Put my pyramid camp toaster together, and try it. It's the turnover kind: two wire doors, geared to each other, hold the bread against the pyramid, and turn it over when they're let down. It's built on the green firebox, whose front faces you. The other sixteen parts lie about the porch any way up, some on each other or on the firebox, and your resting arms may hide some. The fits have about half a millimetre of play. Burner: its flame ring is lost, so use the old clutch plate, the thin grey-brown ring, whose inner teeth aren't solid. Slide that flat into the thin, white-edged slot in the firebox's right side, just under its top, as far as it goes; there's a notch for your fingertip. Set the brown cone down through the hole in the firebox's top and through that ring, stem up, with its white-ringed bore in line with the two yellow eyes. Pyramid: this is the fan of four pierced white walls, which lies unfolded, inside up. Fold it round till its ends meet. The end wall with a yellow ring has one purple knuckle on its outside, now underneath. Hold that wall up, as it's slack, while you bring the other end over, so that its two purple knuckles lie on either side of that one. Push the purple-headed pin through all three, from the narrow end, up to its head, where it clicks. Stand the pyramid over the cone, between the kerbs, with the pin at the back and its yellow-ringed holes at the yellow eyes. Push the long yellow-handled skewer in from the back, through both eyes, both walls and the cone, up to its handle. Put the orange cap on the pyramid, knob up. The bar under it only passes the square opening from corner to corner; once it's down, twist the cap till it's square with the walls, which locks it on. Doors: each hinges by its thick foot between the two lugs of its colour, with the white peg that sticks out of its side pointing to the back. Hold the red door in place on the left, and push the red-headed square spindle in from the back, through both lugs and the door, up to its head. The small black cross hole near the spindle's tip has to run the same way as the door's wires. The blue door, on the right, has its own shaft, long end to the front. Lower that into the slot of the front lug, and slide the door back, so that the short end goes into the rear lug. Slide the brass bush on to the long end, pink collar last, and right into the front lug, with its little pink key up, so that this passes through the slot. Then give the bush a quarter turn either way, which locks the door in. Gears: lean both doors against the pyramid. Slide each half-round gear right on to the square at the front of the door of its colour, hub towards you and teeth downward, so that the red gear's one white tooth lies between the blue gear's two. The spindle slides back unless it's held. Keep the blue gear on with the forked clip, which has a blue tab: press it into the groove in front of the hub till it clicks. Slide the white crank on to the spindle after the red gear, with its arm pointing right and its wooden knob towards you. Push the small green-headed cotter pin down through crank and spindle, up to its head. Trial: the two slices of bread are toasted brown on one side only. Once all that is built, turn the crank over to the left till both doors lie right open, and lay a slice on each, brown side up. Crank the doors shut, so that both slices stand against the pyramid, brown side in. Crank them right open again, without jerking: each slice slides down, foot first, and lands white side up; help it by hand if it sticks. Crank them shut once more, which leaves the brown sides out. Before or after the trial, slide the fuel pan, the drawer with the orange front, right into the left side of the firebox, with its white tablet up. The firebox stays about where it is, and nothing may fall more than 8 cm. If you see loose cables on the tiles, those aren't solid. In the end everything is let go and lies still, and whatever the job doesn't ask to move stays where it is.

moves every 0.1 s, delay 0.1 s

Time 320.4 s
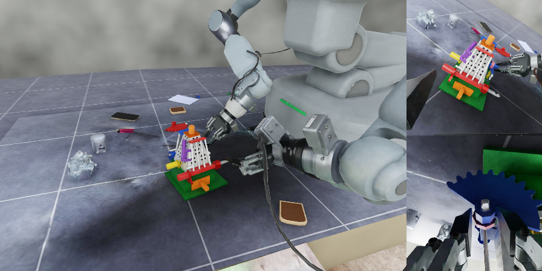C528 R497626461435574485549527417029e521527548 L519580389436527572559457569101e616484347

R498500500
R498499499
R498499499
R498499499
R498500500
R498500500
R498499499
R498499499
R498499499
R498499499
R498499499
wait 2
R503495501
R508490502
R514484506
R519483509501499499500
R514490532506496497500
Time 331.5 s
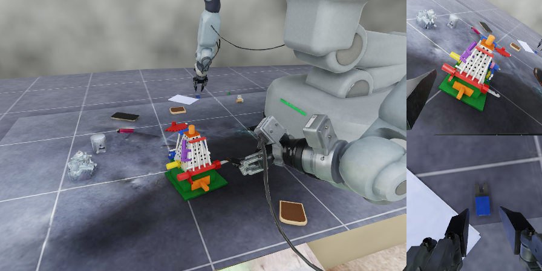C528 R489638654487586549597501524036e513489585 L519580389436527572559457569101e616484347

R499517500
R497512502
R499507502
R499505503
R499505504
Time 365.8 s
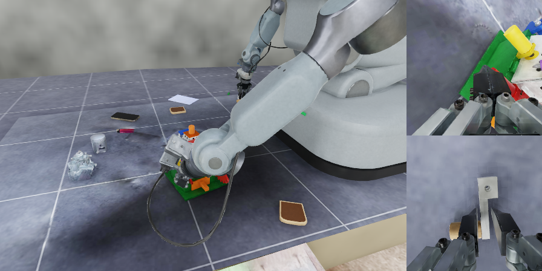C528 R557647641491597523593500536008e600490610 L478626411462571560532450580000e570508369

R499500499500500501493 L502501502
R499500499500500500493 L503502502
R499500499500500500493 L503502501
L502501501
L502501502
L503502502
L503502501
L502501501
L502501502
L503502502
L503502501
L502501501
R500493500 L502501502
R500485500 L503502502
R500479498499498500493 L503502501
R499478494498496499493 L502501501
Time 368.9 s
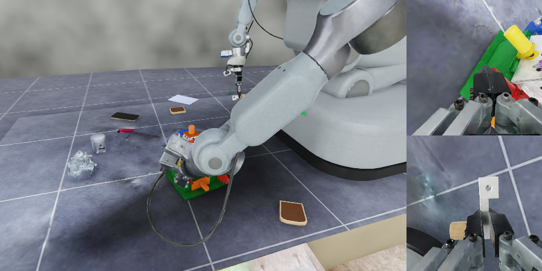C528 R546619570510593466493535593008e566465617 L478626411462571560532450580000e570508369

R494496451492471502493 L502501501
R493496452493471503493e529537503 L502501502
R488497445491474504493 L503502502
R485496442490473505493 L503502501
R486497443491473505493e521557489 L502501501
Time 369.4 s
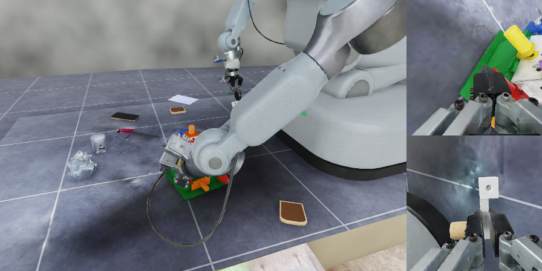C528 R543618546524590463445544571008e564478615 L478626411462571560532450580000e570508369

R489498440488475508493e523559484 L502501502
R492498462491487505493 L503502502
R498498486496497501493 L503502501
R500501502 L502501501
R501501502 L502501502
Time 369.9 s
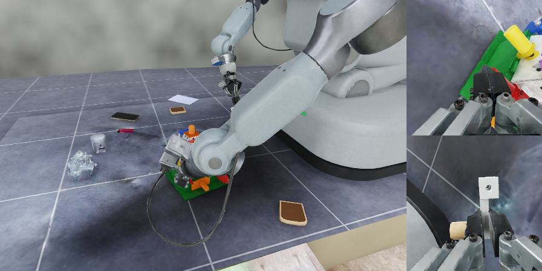C528 R541617531527587458428547552008e570494612 L478626411462571560532450580000e570508369

R501501502 L503502502
L503502501
R501501502 L502501501
L502501502
L503502502
L503502501
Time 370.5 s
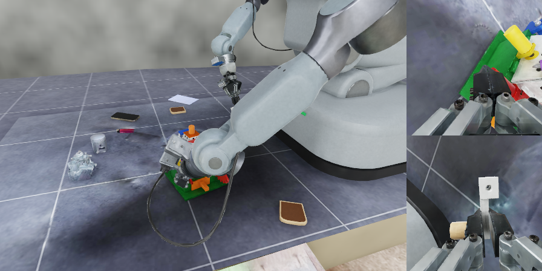C528 R541617531527587459428547552008e569492612 L478626411462571560532450580000e570508369

L502501501
R498499504501500501493e498497501 L502501502
R490496515503499504493e494486505 L503502502
R478491527506496508493e486471509 L503502501
R467485535507493512493e477457510 L502501501
R460478533507490516493e469446509 L502501502
R456473525507488517493e459440503 L503502502
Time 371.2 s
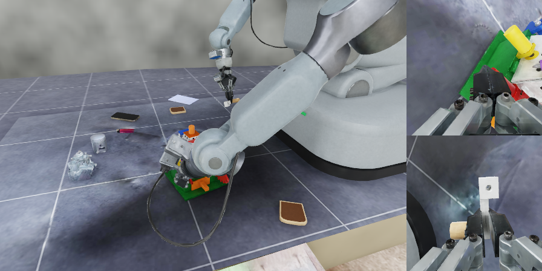C528 R528612545514594469418529549008e560478614 L478626411462571560532450580000e570508369

R457469507505485517493e449440494 L503502501
R460468486502482516493e442444484 L502501501
R471470466499481513493e440453475 L502501502
R484475443495481511493e435463465 L503502502
R499481431493481508493e435473458 L503502501
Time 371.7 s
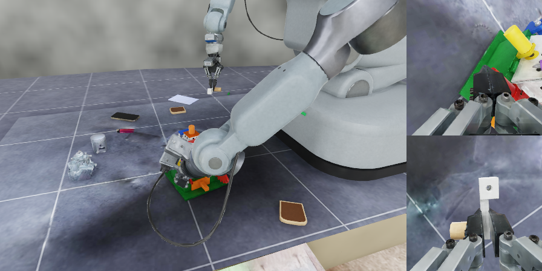C528 R508598536495596472403502523008e533453605 L478626411462571560532450580000e570508369

R516485425491482504493e440485454 L502501501
R526488427490485501493e448494455 L502501502
R531491436491489499493e459500459 L503502502
R529493451493492498493e470503468 L503502501
R521495470495495499493e483503480 L502501501
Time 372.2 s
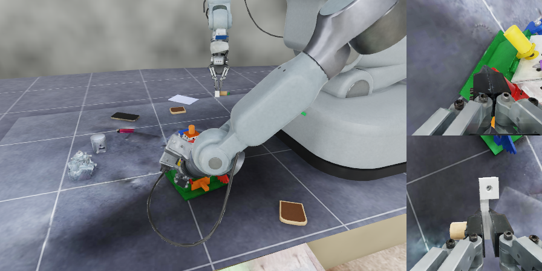C528 R518592504501590457400501499008e510447586 L478626411462571560532450580000e570508369

R509498488e493502492 L502501502
R503500497 L503502502
L503502501
L502501501
L502501502
L503502502
L503502501
L502501501
L502501502
R502507489501497499493 L503502502
R503514479501494499493 L503502501
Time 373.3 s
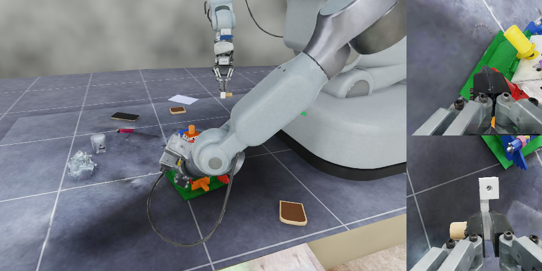C528 R522592499503589455400502496008e504450578 L478626411462571560532450580000e570508369

R501525464501490501493 L502501501
R501534454501488501493 L502501502
R502537447500486500493 L503502502
R501538448501486500493 L503502501
R500537449501487500493 L502501501
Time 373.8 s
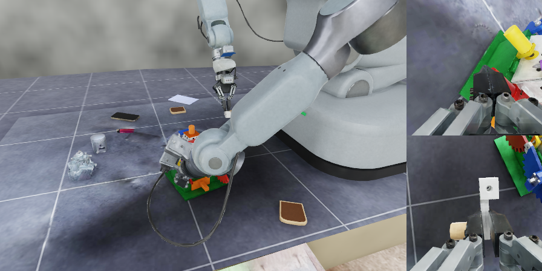C528 R524607476513590458403502475008e492463553 L478626411462571560532450580000e570508369

R499537448500487500493 L502501502
R498536449500487501493 L503502502
R497534449500487501493 L503502501
R497529457499489501493 L502501501
R494526466499492501493 L502501502
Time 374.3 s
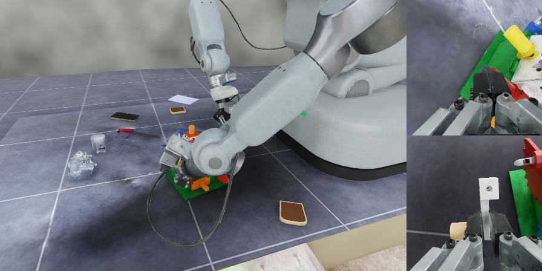C528 R527623451523589461412502453008e490479527 L478626411462571560532450580000e570508369

R495519480500495500493e506524490 L503502502
R495512487500497501493e505520501 L503502501
R495507495 L502501501
R497503499 L502501502
R498501501 L503502502
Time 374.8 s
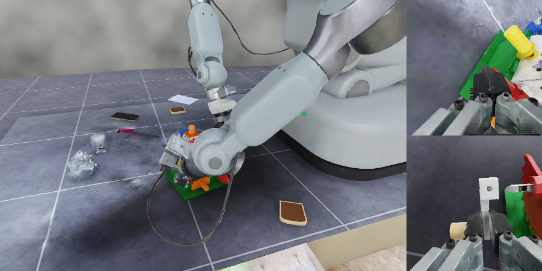C528 R527629444525589462414502448008e492486522 L478626411462571560532450580000e570508369

R498501501 L503502501
R498501501 L502501501
R499500501 L502501502
L503502502
L503502501
R497500501 L503502502
R495501500499499501493 L503502502
R492501498 L503502502
R491501498e501506509 L503502502
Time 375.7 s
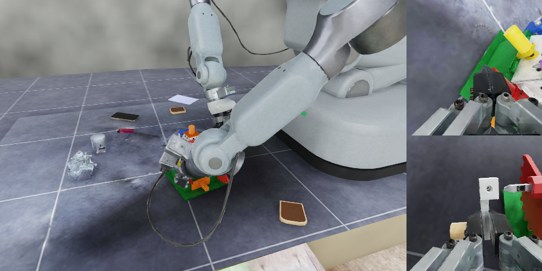C528 R525629444525589462415501447008e492487522 L478626411462571560532450580000e570508369

R491500497e502508511 L503502502
R494500497 L503502502
R493500497 L503502502
R491500497 L503501502
R490500496 L503501502
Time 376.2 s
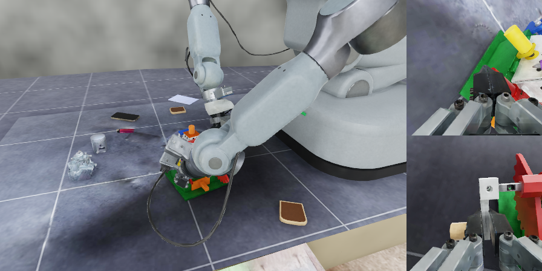C528 R523629443525589463415502447008e493489524 L478626411462571560532450580000e570508369

R489499495e502506507 L503501502
R488499494e502507509 L503501502
R487499493 L503501502
R485498493 L503502502
R485498493 L503502502
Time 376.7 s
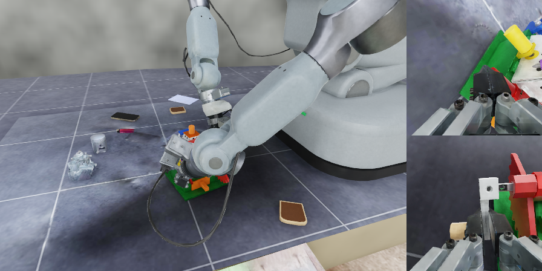C528 R522630442526589463415502447008e493491526 L478626411462571560532450580000e571508369

R487498494 L503501502
R488498495e501504505 L503502502
R490498496e501503506 L503502502
R491498496 L503502502
R491498497 L503502502
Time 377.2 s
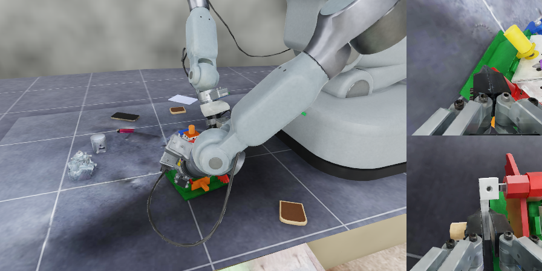C528 R520630441526589463416502447008e494492526 L478626411462571560532450580000e571508369

R491498497 L503502502
R491498497 L503502502
R500500500500500500493 L500500500
hold
hold
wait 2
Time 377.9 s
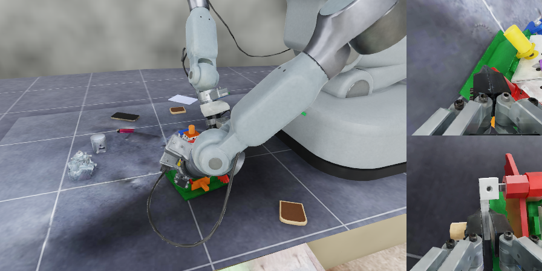C528 R520630441526589463416502447008e494492526 L478626411462571560532449580000e570508369

R497500498499501501493 L502501501
R495499497499502502493 L504502502
R494499497 L504502502
R493499496 L503502502
R494499497e501504504 L503502502
R495499498e501504504 L503502502
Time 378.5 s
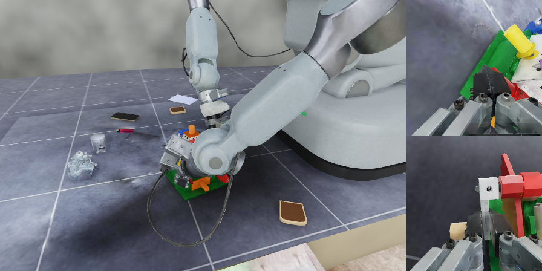C528 R519630440524589462415501447008e494492527 L478626411462571560532450580000e571508369

R497499498 L503502502
R497499498 L503502502
R497499499 L503502502
R497499499 L503502502
R497499499 L503502502
R497499499 L503502502
R498500499500500500514 L503502502
R499500499500500500508 L503502502
R499500500500500500505 L503502502
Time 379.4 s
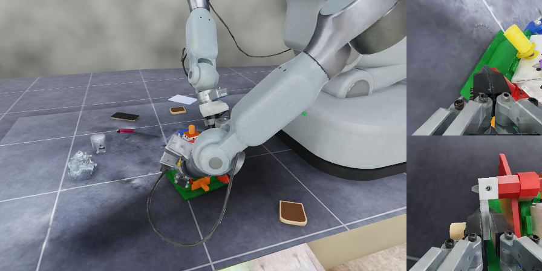C528 R518630440524589462415500448016e494493527 L478626411462571560532450580000e571508369

R502500501 L503502502
R502500501 L503502502
R502501501 L503502502
R502501501 L503502502
R502501501 L503502502
R502501501 L503502502
R502501501 L503502502
R502500501 L503502502
R502500501 L503502502
R502501501 L503502502
R502500501 L503502502
R502500501 L503502502
R502500501 L503502502
R502501501 L503502502
R502501501 L503502502
L503502502
R502500501 L503502502
R502500501 L503502502
L503502502
L503502502
L503502502
L503502502
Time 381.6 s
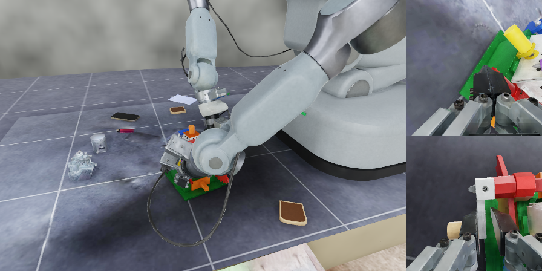C528 R518629440524589462415500448016e494492528 L478626411462571560532450580000e571508369

L503502502
L503502502
L503502502
R498494503 L498501499
R497488505 L492500495
R495482511 L495496492500500502500
R497479515 L499491489500499504500
R501485536504502499500 L515476482503499508500
R507492554508504498500 L526463481505500512500
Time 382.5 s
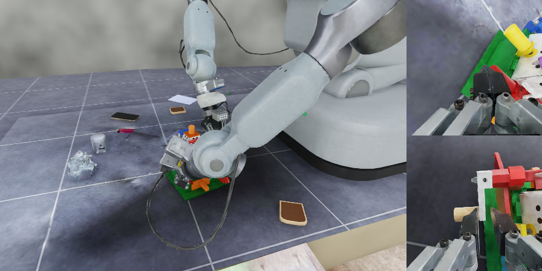C528 R516622447523590463414501449016e492486536 L480622409459567562536449579000e575506366

R511496564509505498514 L535459480506500513540
R512496562508505498514 L535458486507501513540
R512496562508505498510 L534458488507501513540
R511496562509505498500 L533459484506500513540e549485483
R511496561509505499500 L534459483506499513540e548485487
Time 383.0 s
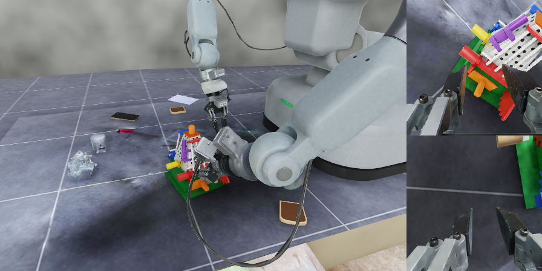C528 R520620480523594476410511459028e493477554 L499603399447550569548451573051e598496353

R510495561508505499500 L533458482506499514540
R511496562508505499500 L531460483505499513534
R509496563509505499500 L529463483504498512521
R510497562509505499500e510482525 L524469486504498510510
R509497562508505499500e510482523 L520476488503499508500
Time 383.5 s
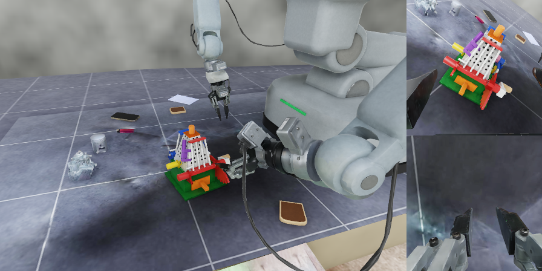C528 R523619512522597488406517470028e498469570 L516584392438532572557456569101e615489349

R509498562508505500500 L510483491501499505500
R509498562508506500500 L505489492500499503500
R510498562509506500500 L499492495501499503500
R509499563509505500500e513486519 L498496496
R509499563508505500500e512486516 L496498495
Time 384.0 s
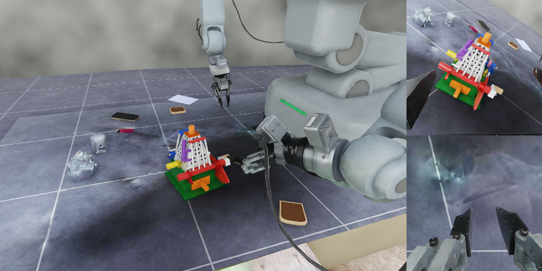C528 R527618544521598501404521482028e505462582 L521580391437527572559457568101e620486348

R508499564508506501500 L496497496
R508500564509506501500 L496497496
R506501564509506502500 L496497496
R505502564509505502500 L496497496
R507502566509506502500e512495511 L496497496
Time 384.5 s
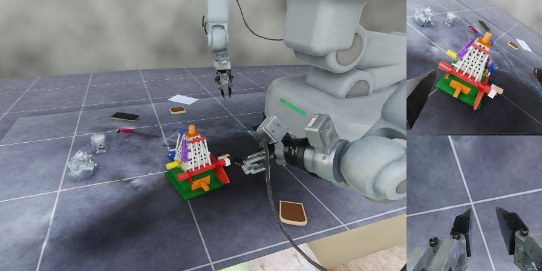C528 R531618575520597513402520495028e513458591 L520580391436527572559457568101e620486348

R506503566509506502500e511497510 L497498497
R506504565509505502500 L498499497
R506506565509505502500 L498499498
R506507565509505502500 L499499498
R507509566509505503500e518511515
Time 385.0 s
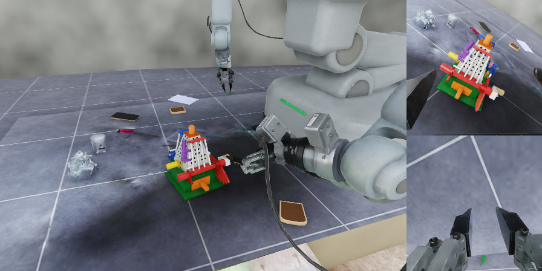C528 R534620606518595525402517507028e519459597 L520579390436527572559458568101e620486348

R507510567509505503500e519513515
R507511566509506503500
R504512565509505503500
R505514564508505503500
R506516565509505503500
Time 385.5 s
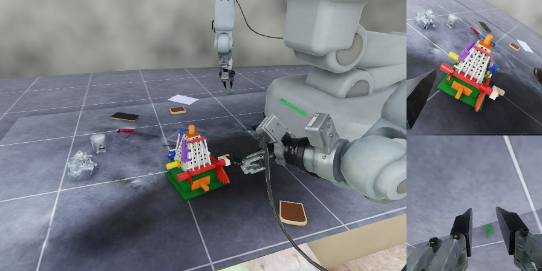C528 R538626637516592536402510519028e524467601 L520579390436527572559458569101e620486348

R505518564509504503500
R505520561508503503500
R504516552507502503500
R503513544506502502500
R501509529504501502500
